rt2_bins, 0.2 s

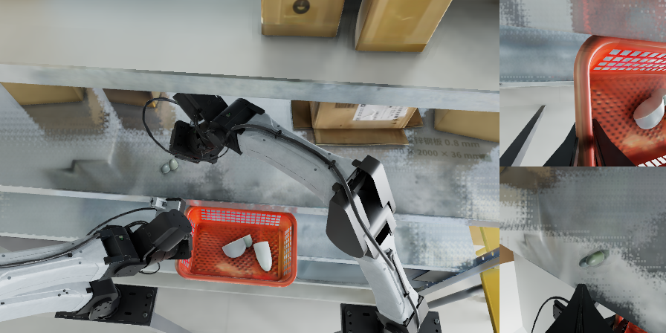R 304 179 82, 13 62 -78, 10 -79 -61, 0. L 157 161 -67, 46 -25 -85, 0 -96 28, 12. Camera -93 -14 739, 50 4 -87, 8 -100 0

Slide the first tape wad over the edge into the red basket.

0 130 136 126 135 135 121 255 128 128 127 128 129 129 255
